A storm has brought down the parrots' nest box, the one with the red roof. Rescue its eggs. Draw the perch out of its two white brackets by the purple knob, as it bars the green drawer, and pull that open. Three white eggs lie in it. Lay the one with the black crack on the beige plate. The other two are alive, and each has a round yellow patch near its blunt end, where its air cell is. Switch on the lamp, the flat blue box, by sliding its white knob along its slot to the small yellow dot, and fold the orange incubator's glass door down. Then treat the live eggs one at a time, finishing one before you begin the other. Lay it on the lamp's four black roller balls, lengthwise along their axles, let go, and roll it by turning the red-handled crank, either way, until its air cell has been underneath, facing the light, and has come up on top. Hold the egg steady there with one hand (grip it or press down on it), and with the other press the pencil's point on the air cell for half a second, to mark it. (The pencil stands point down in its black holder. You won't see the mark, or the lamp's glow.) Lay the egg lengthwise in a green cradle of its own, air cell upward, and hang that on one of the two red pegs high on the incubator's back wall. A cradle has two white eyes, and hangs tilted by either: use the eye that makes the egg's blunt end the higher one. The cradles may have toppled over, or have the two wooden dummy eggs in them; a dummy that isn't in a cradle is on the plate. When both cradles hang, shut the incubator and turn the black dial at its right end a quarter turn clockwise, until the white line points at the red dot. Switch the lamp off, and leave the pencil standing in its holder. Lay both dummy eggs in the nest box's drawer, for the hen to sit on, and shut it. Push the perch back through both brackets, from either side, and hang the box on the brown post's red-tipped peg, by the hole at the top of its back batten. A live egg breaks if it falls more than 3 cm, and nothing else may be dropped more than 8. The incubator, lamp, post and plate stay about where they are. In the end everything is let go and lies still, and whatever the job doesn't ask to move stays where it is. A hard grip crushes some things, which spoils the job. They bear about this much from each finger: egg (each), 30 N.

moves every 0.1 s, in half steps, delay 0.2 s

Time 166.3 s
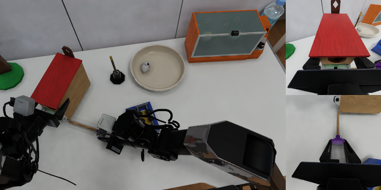C563 R470662296420554525530500595036 L435645321532519593595499468084

R506484493501500506500
R494488499
R490492500
R490498500
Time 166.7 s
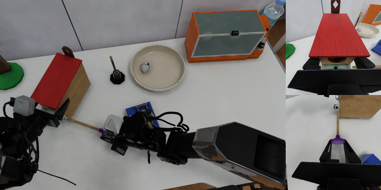C563 R472658295417549527531500595036 L435645321532519593595499468084

R492498498
R496500497
R496502497
R496502497
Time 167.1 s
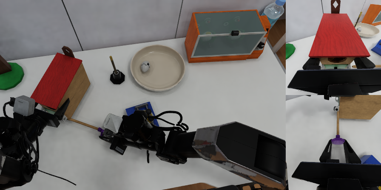C563 R471657295417548527531500595036 L435645321532519593595499468084

R498502498
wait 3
R495500493500502500500
R490500490
R490500490
R495498497
R500498500
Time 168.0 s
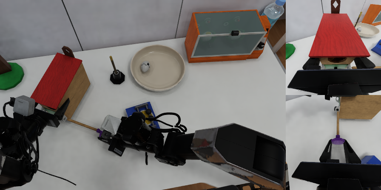C563 R470657294417548528531500595036 L435645321532519593595499468084

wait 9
R496500501
R491500502
R489498504
R489498504
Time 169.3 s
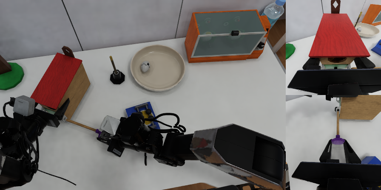C563 R470657294417548528532500595036 L435645321532519593595499468084

R489498504
R487498503
R487498503
R489498504
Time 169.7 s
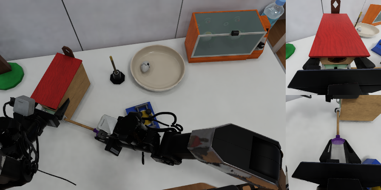C563 R468657295417548528532500595036 L435645321532519593595499468084

R493498503
R496498501
hold
hold
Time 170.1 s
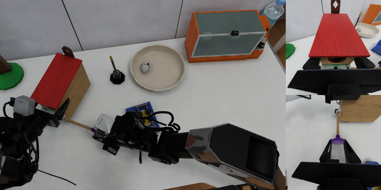C563 R466657295417548528532500595036 L435645321532519593595499468084

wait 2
R484498507
R469498510
R461500512
R460500514
R460500514
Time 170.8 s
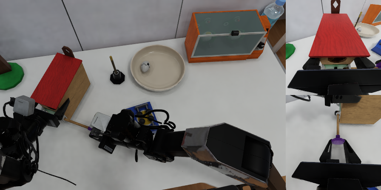C563 R463657296417548528532500595036 L435645321532519593595499468084

R460498514
R463498513502500502500
R463498511
R478500506
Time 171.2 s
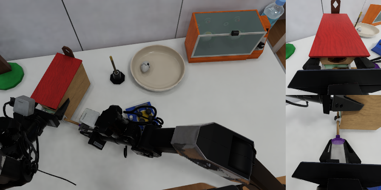C563 R455657299417548528532500595036 L435645321532519593595499468084

R491498502
hold
hold
hold
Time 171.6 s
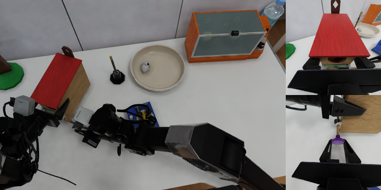C563 R451657300417547528532500595036 L434645321532519593595499468084

hold
R496500501
R491500502
R489498504
R489500504
R489500504
R489500504
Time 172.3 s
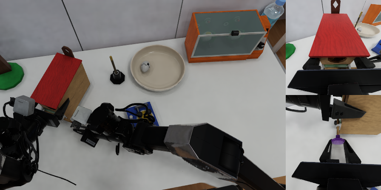C563 R450657301417547528532500595036 L434645321532519593595499468084

R489500504
R489500504
R491500502
hold
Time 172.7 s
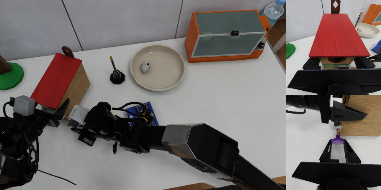C563 R448657302417548528532500595036 L434645321532519593595499468084

hold
hold
hold
hold
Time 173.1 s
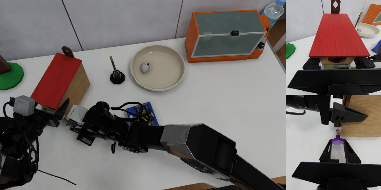C563 R447657302417547528532500595036 L434645321532519593595499468084

R493500503
R489500504
R487500505
R485500505
R484500507
R487500505
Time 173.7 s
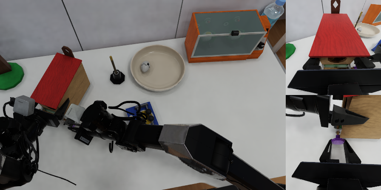C563 R445657303417548528532500595036 L434645321532519593595499468084

R493500503
R498500502
hold
hold
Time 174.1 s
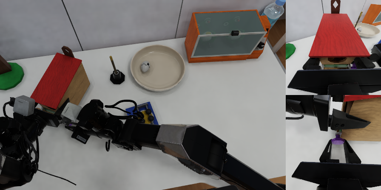C563 R443657303417547528532500595036 L434645321532519593595499468084

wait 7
R500500500498500500519
R500500500498500500519
R500500502500500500512
hold
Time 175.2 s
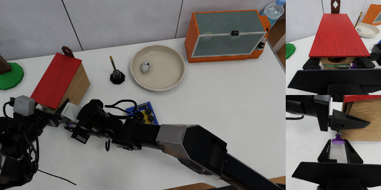C563 R443656303417547528532500595047 L434645321531519593595499468084

hold
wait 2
R522490494
R541478488
R568452479500500500540
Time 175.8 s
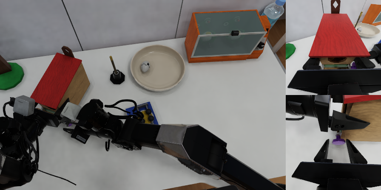C563 R444657303417548528532500595054 L434645321531519593595499468084

R581430474500500502540
R590418468500500500529
R593416466502500500510
R577432473 L486474499500492500490
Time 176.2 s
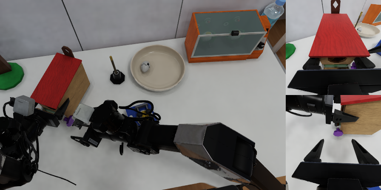C563 R458646298417548527531500595095 L434645321531519593595499468084

R561448480 L472450496502486500490
R533478488 L437440487506468501490
R513496495 L410446479508454502490
R504506499 L397460474506448501490
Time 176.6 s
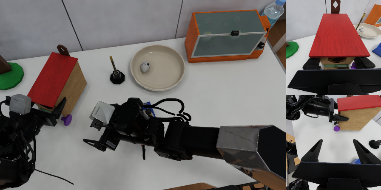C563 R469635294416546528532500595096 L431641320525520595597498475084

R502506498 L399468473502450500490
R502504498 L401468473502450498490
L399464473504448499490
L402462482506452501490
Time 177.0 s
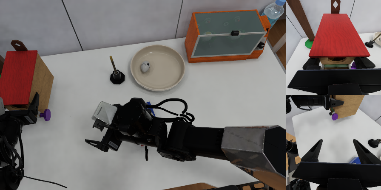C563 R470635294416547528532500595096 L411635316490519598599499511084

L406466489505456503490
L436476513504474503490
L464488537502492500490
L485500532
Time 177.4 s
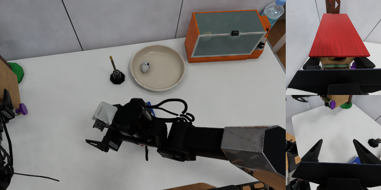C563 R470635294416547528532500595096 L392630313459517589591499542084

L493506515
L499504504
hold
L500496502
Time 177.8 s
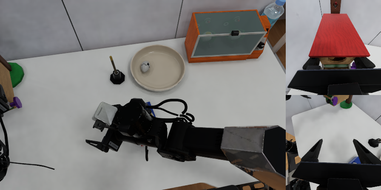C563 R470635294416547528532500595096 L388629316456517588590499544084

L500496502
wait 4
L499498506
L498496512
L498498510
L500500510
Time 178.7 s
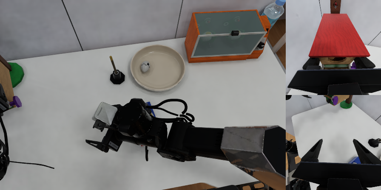C563 R470635294416547528532500595096 L388629317457517589590499544084

L500502512
L500500512
L499500506
hold
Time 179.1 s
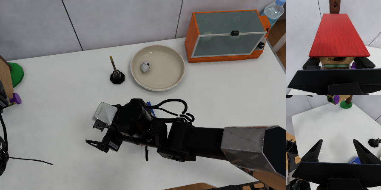C563 R470635294416547528532500595096 L388628320457516589590499544084

hold
hold
hold
hold
hold
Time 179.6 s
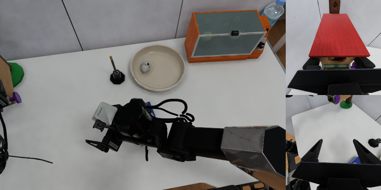C563 R470635294416547528532500595096 L388628320457517589590499544084

hold
L497500504
L492502509
L491502512
L491504512
L491506512
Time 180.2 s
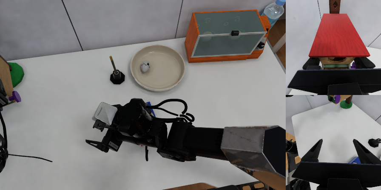C563 R470635294416547528532500595096 L387628321457516589590499544084

L491506514
L490510516
L490510516
L491504514
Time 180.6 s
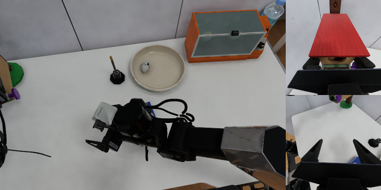C563 R470635294416547528532500595096 L386628323457517589590499544084

L494508511
L494512509
L496514509
L497510505
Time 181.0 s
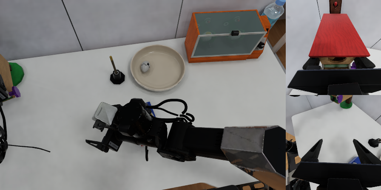C563 R470635294416547528532500595096 L384630326457517589590499544084

L499506504
hold
hold
hold
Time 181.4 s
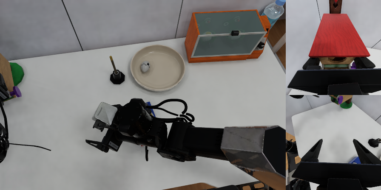C563 R470635294416547528532500595096 L384631327457517589590499544084

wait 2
L500500500502500500514
L500500500502500500514
L500502498500500500511
L501524496493500496500
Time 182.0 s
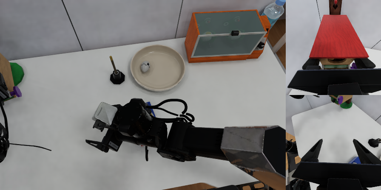C563 R470635294416547528532500595096 L384629327457514589590498544090

L501522496495500497500
L498518498
L498514498
L502520490
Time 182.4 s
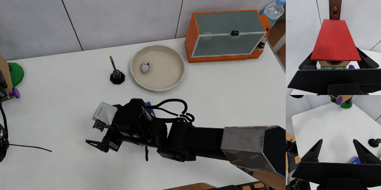C563 R470635294416547528532500595096 L384628327457512589590498544096

L507528485
L515524468
L520512453
L524502444
L526490442
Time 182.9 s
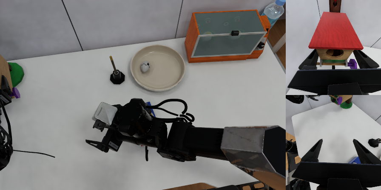C563 R470635294416547528532500595096 L386633323457515589590498544096

L518492463
L515492468
L515494468
L515498466
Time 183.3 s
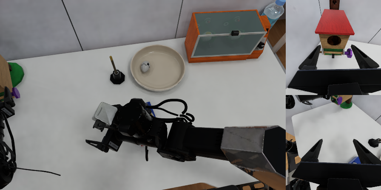C563 R470635294416547528532500595096 L390633315457515589590498544096

L509494477
L506496481
L506496481
L508498481
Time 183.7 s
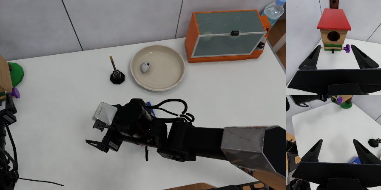C563 R470635294416547528532500595096 L393633310457515589590498544096

L508496483
L505496485
L505496485
L505496487
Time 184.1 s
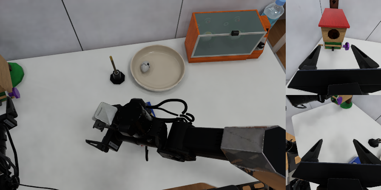C563 R470635294416547528532500595096 L394634306457515589590498544096

L502498490
L501498496
hold
hold
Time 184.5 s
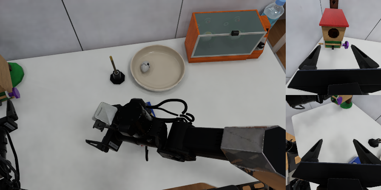C563 R470635294416547528532500595096 L395633305457515589590498544096

hold
hold
hold
hold
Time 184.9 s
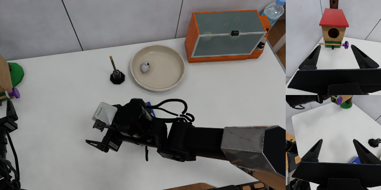C563 R470635294416547528532500595096 L395633305457515589590498544096

hold
hold
hold
hold
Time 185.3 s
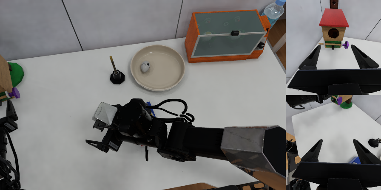C563 R470635294416547528532500595096 L395633305457515589590498544096

hold
hold
hold
hold
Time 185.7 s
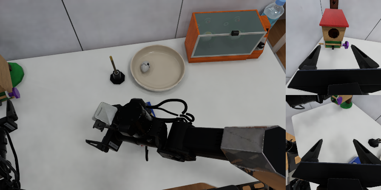C563 R470635294416547528532500595096 L395633305457515589590498544096

done
